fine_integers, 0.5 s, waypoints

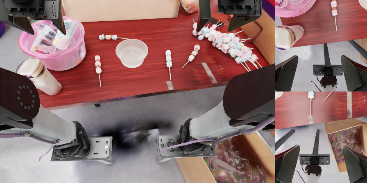R 271 -235 316, 47 -1 -89, -1 -100 1, 87. L 279 241 308, 45 1 -89, 0 -100 -1, 87. Camera -83 -3 566, 50 -3 -87, -3 -100 1
27137,-23548,31632,30396,-113,7506,8700,27910,24140,30777,-30428,37,-7276,8700

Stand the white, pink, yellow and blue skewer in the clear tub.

29574,-22718,27754,30472,-254,7296,4260,27910,24140,30777,-30428,37,-7276,8700
